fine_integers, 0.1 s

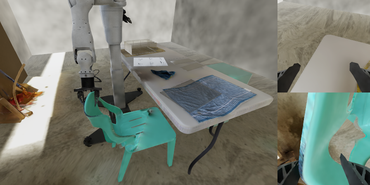R -291 -616 -10, -11 -38 -92, 99 -13 -6, 56. L 284 578 296, 75 35 -56, 43 -90 1, 82. Camera -218 -1270 471, 27 79 -55, 95 -32 0
-29135,-61572,-1027,21546,19097,-4978,5621,28398,57794,29620,-25485,-5818,-13605,8220

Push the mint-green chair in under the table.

-27720,-61920,-1743,21469,19072,-4925,5550,28403,57790,29645,-25492,-5806,-13609,8220
